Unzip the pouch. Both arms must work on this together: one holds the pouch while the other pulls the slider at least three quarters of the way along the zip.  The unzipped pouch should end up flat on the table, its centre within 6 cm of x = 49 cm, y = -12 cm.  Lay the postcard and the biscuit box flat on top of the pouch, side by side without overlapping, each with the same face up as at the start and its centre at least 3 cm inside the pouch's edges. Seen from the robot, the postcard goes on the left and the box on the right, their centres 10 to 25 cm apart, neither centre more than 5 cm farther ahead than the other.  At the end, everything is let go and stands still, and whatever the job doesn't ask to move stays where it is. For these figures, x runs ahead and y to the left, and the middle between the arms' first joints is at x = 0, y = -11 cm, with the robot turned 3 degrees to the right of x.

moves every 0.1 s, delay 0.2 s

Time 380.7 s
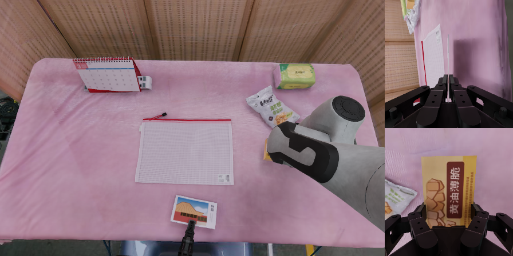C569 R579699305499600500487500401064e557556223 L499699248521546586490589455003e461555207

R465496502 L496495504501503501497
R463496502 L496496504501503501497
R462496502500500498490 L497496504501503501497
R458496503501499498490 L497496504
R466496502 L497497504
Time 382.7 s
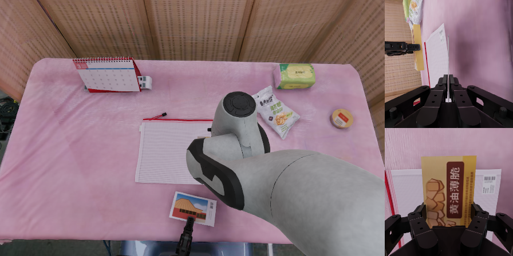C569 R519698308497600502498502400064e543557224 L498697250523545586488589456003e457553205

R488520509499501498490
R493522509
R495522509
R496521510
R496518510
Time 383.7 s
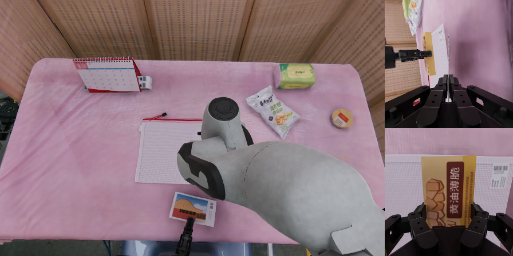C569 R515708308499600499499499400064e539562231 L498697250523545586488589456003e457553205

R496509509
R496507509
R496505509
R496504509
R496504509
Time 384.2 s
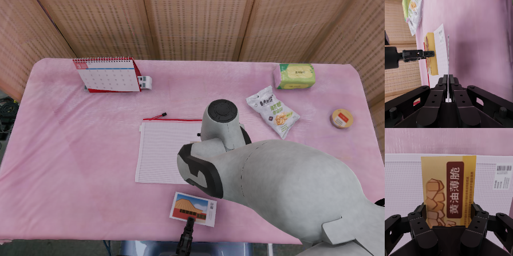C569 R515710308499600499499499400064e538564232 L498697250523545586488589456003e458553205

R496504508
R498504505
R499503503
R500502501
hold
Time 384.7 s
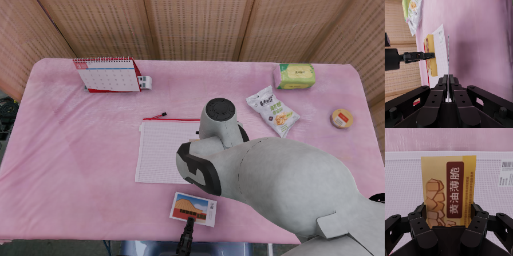C569 R514711310499600500498500400063e537565233 L498697250523545586488589456003e458553205

hold
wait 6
R500501499500500499522
R500501499500500499522
R500501499499500500522
R500500500500500500515
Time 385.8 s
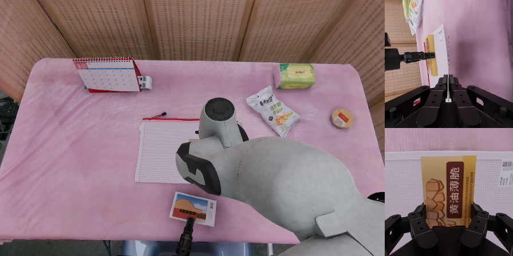C569 R514711310499600501498501400067e537565234 L498697250523545586488589456003e458553205

R500497501500500500507
R499495502
R499495501
R500495500
R501496498
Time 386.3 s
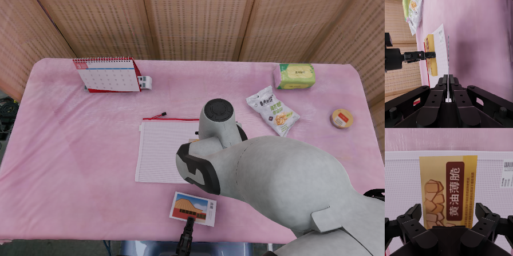C569 R514713311500600500498500400085e537565235 L498697250523545586488589456003e458553205

R501497497
R501497497
R501497497
R501497497
R502497497
R502483497
R502469497
R509459497
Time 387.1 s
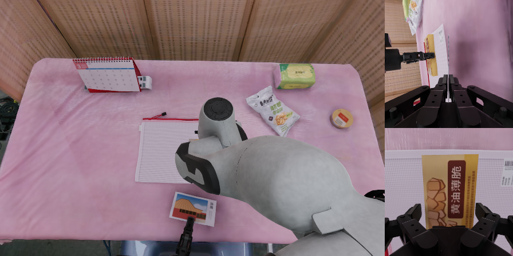C569 R513712311500600500498500400085e537565234 L498697250523545586488589456003e458553205

R516454497
R529461495 L492499506498495500497
R540470493 L484497511497490500497
R548479491 L478495516496487500497
R541488492 L482495515496489499497
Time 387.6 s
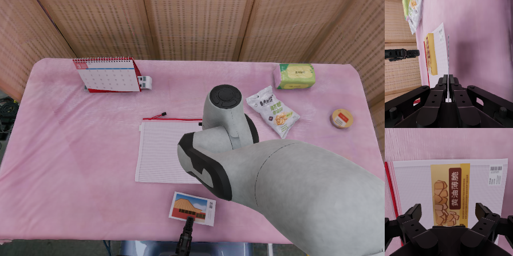C569 R517698312500600500496500400085e541559226 L497697251521545587489589456003e457553205

R541489492 L482492516495488499497
R540488492 L480491516495487500497
R543485493 L477489518494486500497
R536487494 L482490515495490501497
R538486494 L482489516495490501497
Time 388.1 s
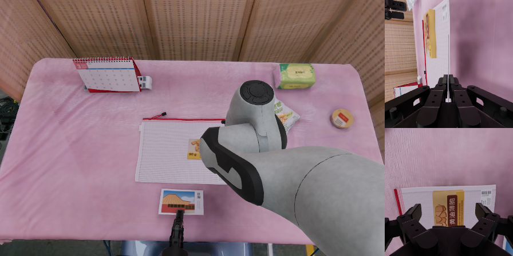C569 R532692310500600500495500400085e547555220 L489697256506548587499587452003e454552206

R540485494 L480489516495489501497
R544484493 L478489517494487501497
R537487494 L482490514495490501497
R538487494 L484490516494490500497
R539486494 L485490517494489500497
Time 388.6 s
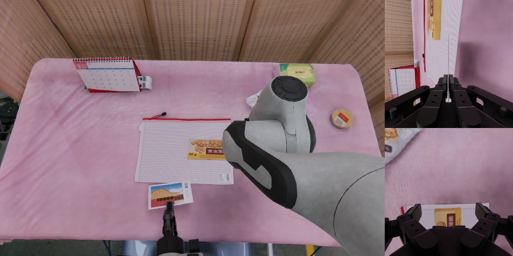C569 R548686309500600500495500400085e552553214 L480695263490552585508585448003e449551204

R544485494 L485490520493487500497
R537487495 L489490517494490500497
R538487495 L491490521493495500497
R539486495 L491490525491499499497
R543485495 L489488530489502499497
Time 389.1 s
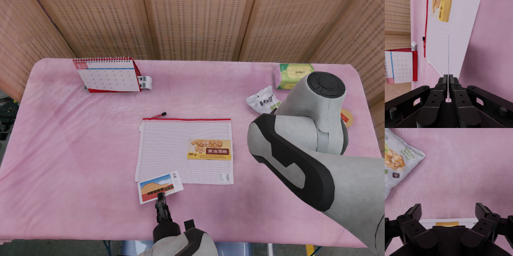C569 R561681308499600500495500400085e555551210 L474693269478556580516583447003e445550204

R536487496 L491488527491503499497
R524491498 L494486533491508499497
R512495500 L499486537490512498497
R505498502 L500485542488514497497
R503500502 L500487534490512498497
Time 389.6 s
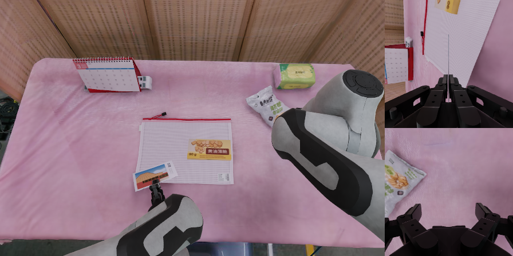C569 R573676306499600500495500400085e557550207 L470691279477564574518577439003e440549204

R503500502 L501486536490512498497
R502500502 L504487537489514498497
R502500502 L505488540488516498497
R501500502 L503491535490514499497
R501501502 L502499532491513499497
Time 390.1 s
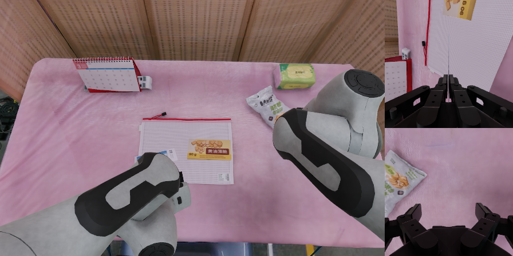C569 R574676306500600500498500400085e558550206 L470687293487573567514568428003e436549207

L504506526491512499497
L505510523491512499497
L505509517493510500497
L504511511495508500497
L504512505497507500497
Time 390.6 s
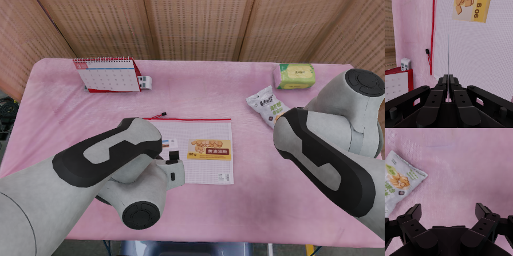C569 R574676306500600500498500400085e558550206 L469686304494579561508562422003e436550214

L505511501497507500497
L505510500498505499497
L505509500498504498497
L505508500499504498497
L505508500499504498497
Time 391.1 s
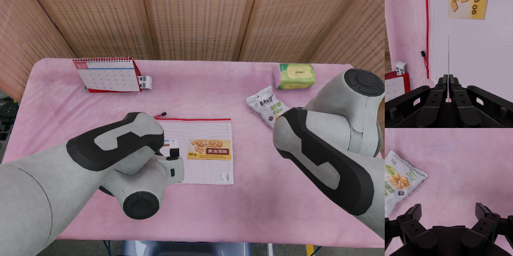C569 R574676306500600500498500400085e558550207 L469691306495580559505560420003e438552220

L505505500499504499497
L506502501499503499497
L506500501499503499497
L506500500499503499497
L505500499499503499497
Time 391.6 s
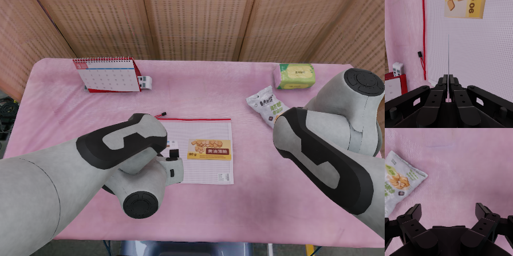C569 R574676306500600500498500400085e558550207 L469693306496581559505559420003e438553222

L505500499499503499497
L505500499499503499497
L505500499499503499497
L503500499
L502500499
hold
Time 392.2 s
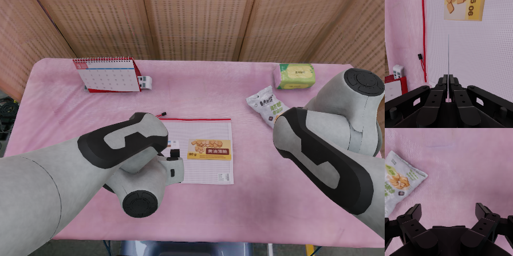C569 R574676306500600500498500400085e558550207 L470693307497581559503559419003e438553223

hold
hold
L499506495500500500522
L499512490500500500522
L499518486500500500520
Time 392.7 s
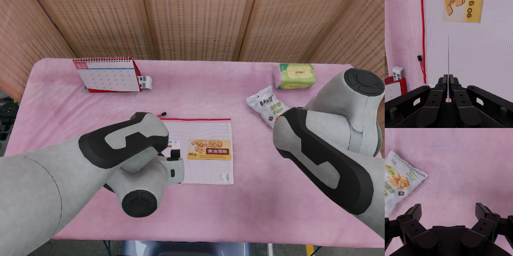C569 R574676306500600500498500400085e558550207 L470693306498581558503558419004e439553223

L500521484501499500512
L499522486
L498522488
L498518488503499501500
L498515486503499502500
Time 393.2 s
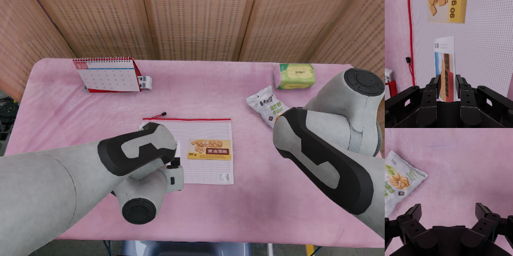C569 R574676306500600500498500400085e558550207 L471700301500582557503557418025e440555227

L498508483503499502500
L498502480503499501500
L498491479503499501500
L497483480504499501500
L496461487505499501500
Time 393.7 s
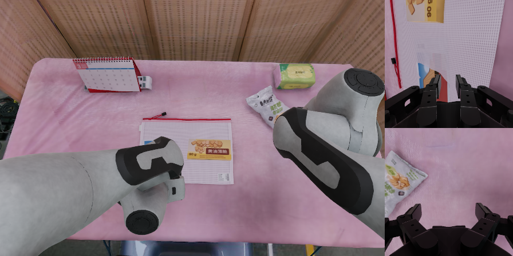C569 R574676306500600500498500400085e558550207 L472707295500583556503556417025e442556228

L495441492505498501500
L495426496505499502500
L493417497504500502500
L489435496504500502500
L485457494504500502500
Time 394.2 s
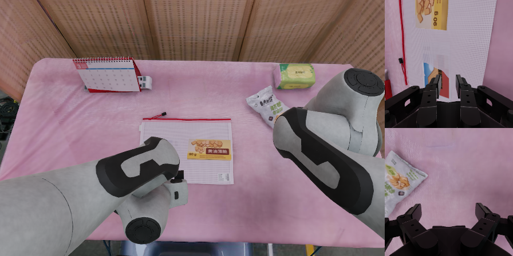C569 R574676306500600500498500400085e558550207 L474696292499583556504556417025e439552218

L484479491502500502500
L486493490
L488498492
L489498494
L490496496
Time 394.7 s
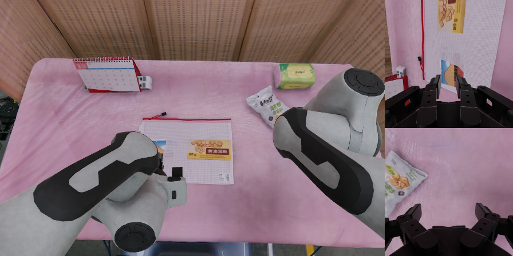C569 R574676306500600500498500400085e558550207 L473683292500581559504559419025e433548203

L493495498
L496495499
L499496500
hold
hold
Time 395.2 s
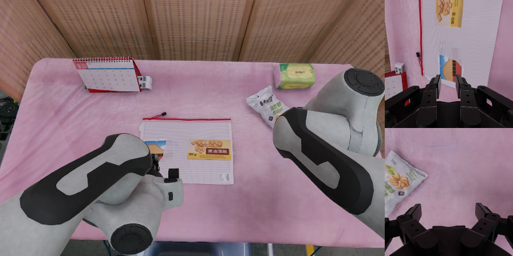C569 R574676306500600500498500400085e558550207 L471683291498581558503558419025e432548201

L501502500
L501502500
L501502500
L501502501
L501502501
L501502501
L501502501
L501502501
L501502501
L501502501
L501502501
L501501501
L501500502
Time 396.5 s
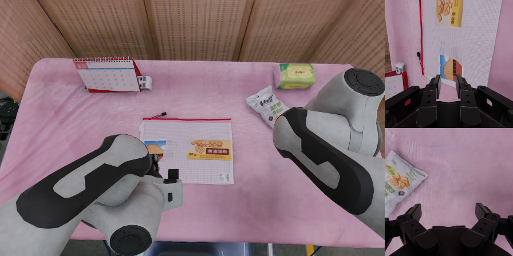C569 R574676306500600500498500400085e558550207 L470682290498581558503558419025e432548200

L501499502
L501499502
hold
hold
hold
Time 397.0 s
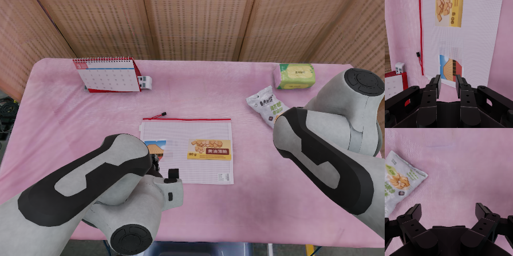C569 R574676306500600500498500400085e558550207 L471682291498581558503558419025e432548201

hold
hold
hold
hold
hold
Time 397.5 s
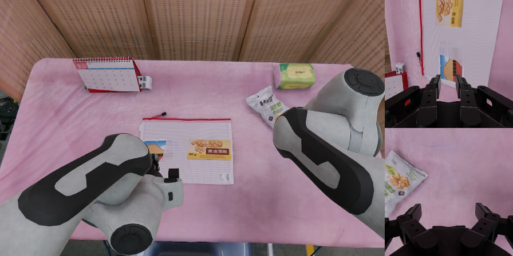C569 R574676306500600500498500400085e558550207 L471682291498581558503558419025e432548201

hold
hold
hold
hold
hold
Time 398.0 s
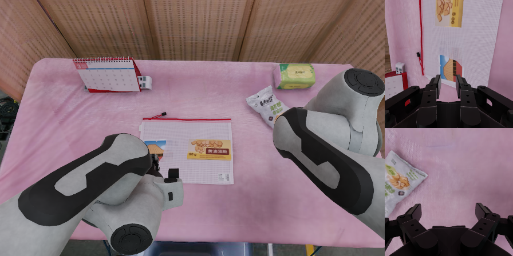C569 R574676306500600500498500400085e558550207 L471682291498581558503558419025e432548201

hold
hold
hold
hold
hold
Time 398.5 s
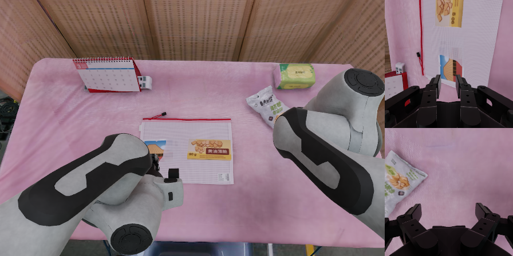C569 R574676306500600500498500400085e558550207 L471682291498581558503558419025e432548201

done
